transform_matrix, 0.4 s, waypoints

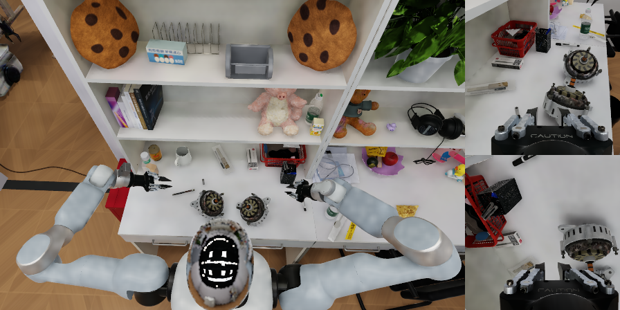R 438 -247 273, 43 44 -79, -90 31 -32, 21. L 457 286 241, 25 -78 -57, -95 -30 -1, 30. Camera -143 -26 1368, 57 2 -82, 5 -100 1
right matrix: -0.102 -0.897 0.429 0.438 -0.845 0.306 0.439 -0.247 -0.525 -0.318 -0.789 0.273; gripper: 0.021
left matrix: 0.164 -0.953 0.253 0.457 -0.545 -0.302 -0.782 0.286 0.822 -0.010 -0.569 0.241; gripper: 0.030

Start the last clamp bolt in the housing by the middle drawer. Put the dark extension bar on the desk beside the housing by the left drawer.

done
